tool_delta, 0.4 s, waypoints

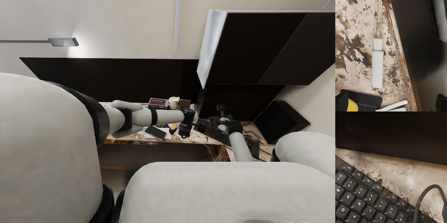R 346 561 466, 16 65 74, 98 -21 -2, 89. L 112 589 380, 1 100 1, -34 1 -94, 74. Base. Camera 693, 0 72 70, 100 0 0

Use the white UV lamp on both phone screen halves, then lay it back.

R500500500 L497503502499500499501
